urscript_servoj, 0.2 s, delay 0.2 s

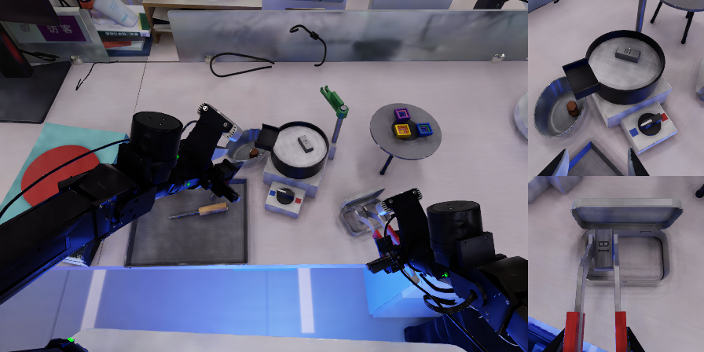R joints 16 55 31 -28 -6 -7, 249 -210 87, 54 26 -80, 43 -91 -1, 33. L joints -28 77 55 -11 10 9, 345 81 191, 61 -55 -57, -67 -74 0, 37. Camera -2 9 722, 51 2 -86, 4 -100 0
servoj([0.2806, 0.9660, 0.5419, -0.4841, -0.1007, -0.1176]) # right
rq_move(160) # right
servoj([-0.4857, 1.3369, 0.9539, -0.1962, 0.1761, 0.1547]) # left
rq_move(148) # left

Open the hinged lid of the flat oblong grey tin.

servoj([0.2734, 0.8873, 0.6177, -0.6408, -0.1014, -0.1227]) # right
rq_move(213) # right
rq_move(150) # left
